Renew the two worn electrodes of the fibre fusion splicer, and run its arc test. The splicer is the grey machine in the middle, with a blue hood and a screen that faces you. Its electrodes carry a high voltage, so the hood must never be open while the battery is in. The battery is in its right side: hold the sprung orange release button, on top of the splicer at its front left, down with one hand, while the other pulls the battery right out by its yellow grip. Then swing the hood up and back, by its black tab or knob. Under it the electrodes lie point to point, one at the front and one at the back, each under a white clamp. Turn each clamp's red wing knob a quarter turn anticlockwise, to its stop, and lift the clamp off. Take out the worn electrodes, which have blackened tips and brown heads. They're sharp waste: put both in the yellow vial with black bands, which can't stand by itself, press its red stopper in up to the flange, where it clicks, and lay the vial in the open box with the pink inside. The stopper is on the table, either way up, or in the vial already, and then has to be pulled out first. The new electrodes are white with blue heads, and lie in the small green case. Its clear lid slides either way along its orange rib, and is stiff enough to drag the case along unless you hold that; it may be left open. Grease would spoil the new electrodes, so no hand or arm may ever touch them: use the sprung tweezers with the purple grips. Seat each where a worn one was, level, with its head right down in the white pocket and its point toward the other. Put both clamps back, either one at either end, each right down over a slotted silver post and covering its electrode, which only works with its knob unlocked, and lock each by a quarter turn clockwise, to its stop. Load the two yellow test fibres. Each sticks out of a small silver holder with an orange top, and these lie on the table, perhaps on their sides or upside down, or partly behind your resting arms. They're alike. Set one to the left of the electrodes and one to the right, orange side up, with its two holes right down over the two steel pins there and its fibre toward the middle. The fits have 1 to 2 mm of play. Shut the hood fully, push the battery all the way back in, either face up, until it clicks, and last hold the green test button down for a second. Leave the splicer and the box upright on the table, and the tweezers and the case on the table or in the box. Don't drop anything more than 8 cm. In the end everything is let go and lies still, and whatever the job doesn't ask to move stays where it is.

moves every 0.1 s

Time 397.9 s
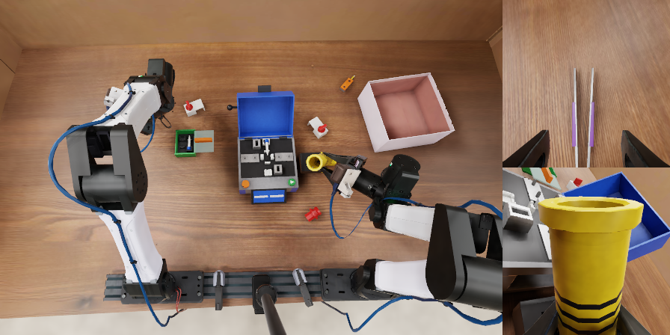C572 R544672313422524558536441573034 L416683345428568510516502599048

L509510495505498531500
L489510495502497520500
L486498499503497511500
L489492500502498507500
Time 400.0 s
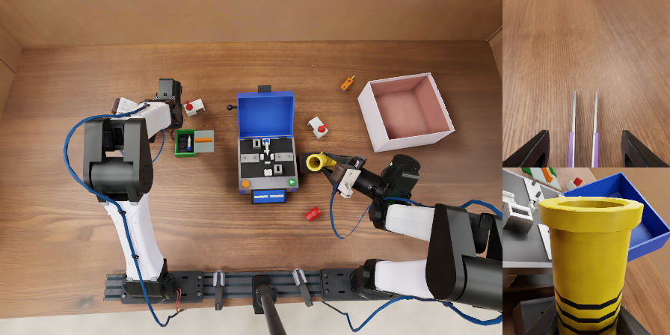C572 R544672313422524558536441573034 L408691346414549513514498599048

L498512499496502498500
L500511499497502498500
L500509499497501498500
L502509499497501498500
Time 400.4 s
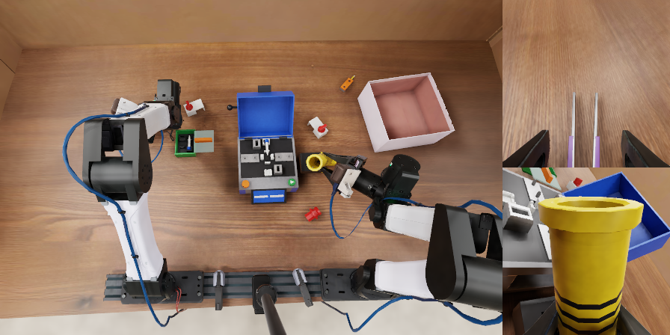C572 R544672313422524558536441573034 L407692346414549513514499599048

L502509499497501498500
L502508499498501498500
L502507499498501498500
L502506500498501498500
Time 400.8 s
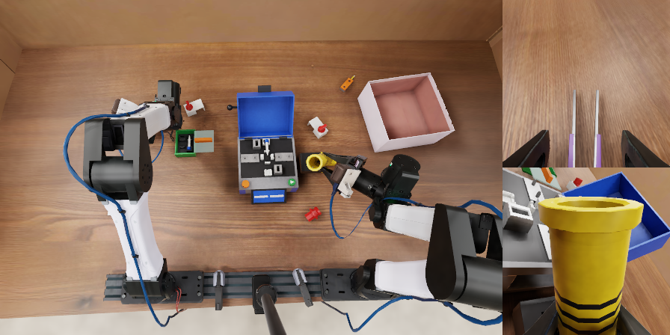C572 R544672313422524558536441573034 L407693346414549513515500599048

L501505500
L501503500
hold
hold
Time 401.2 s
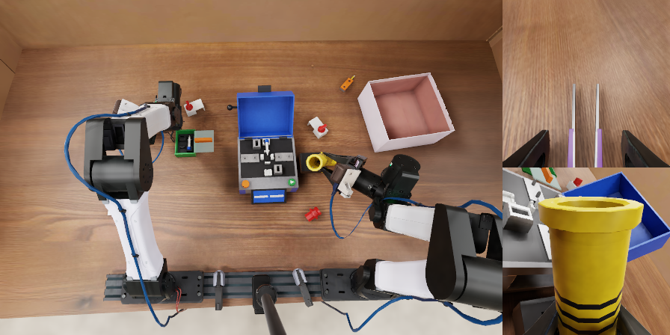C572 R544672313422524558536441573034 L408694346415551513515501599048

hold
hold
L500499500500500500475
L500499500500500500475
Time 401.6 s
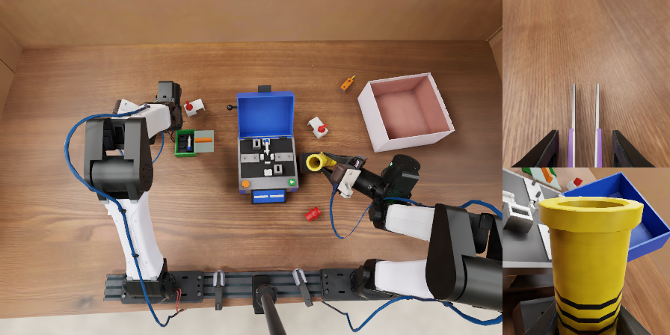C572 R544672313422524558536441573034 L408694346415551513515501599030

L500499501500500500488
hold
hold
hold
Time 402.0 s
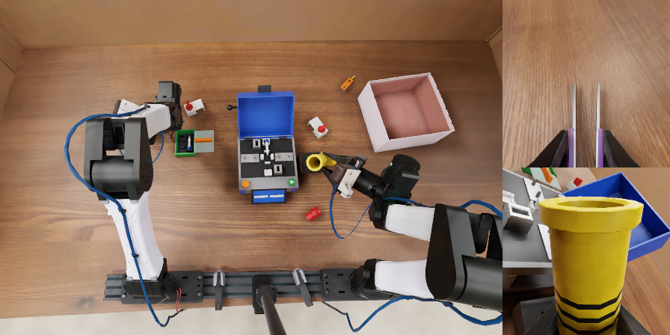C572 R544672313422524558536441573034 L408694345415551513515501599024

L500499501501500500488
L500499501501500500488
L500499501500500500494
hold
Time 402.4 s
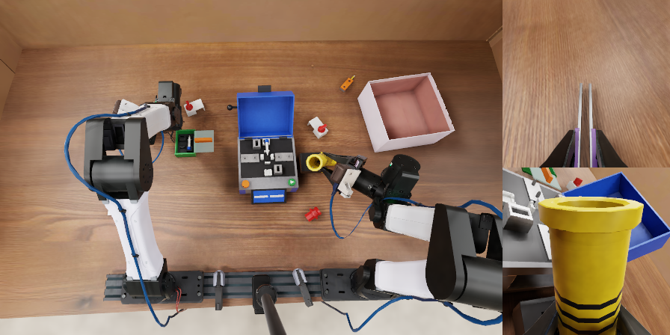C572 R544672313422524558536441573034 L408694345415551513515501599014

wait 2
L500493505503500500500
L500487508505500500500
L500482510505500500500
L500477511506500500500
L500475510506500500500
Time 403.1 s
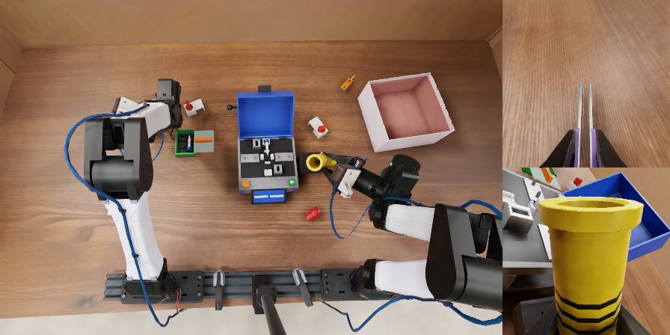C572 R544672313422524558536441573034 L408693347415551513515500599014

L500473507506500500500
L500465506506500500500
L500456506506500501500
L511444503506510495500
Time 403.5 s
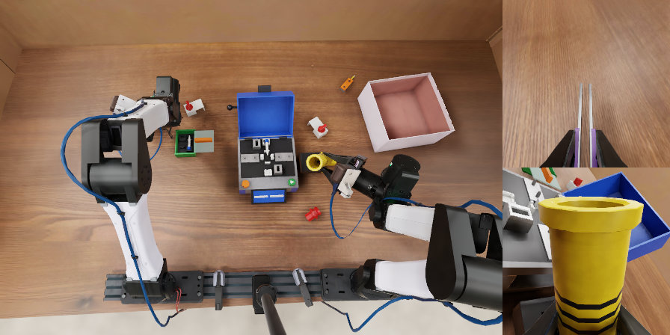C572 R544672313422524558536441573034 L408688346415552513516502599014

L523437499505519490500
L540449489498533484500
L552470483492543480500
L564492479484551479500
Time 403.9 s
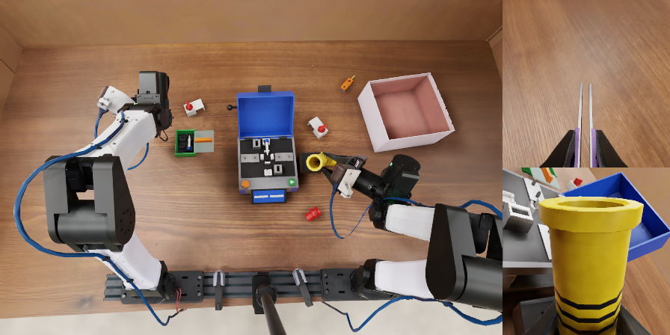C572 R544672313422524558536441573034 L416672341431564535542496591014

L570501478480555479500
L573501479479556480500
L574499477478557482500
L574498477478556484500
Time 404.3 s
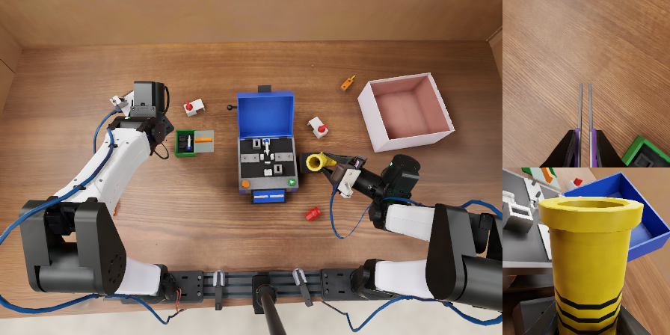C572 R544672313422524558536441573034 L433673332467585540581504558014

L572496477479555486500
L565496484484549489500
L557494493490543491500
L540501498496529494500
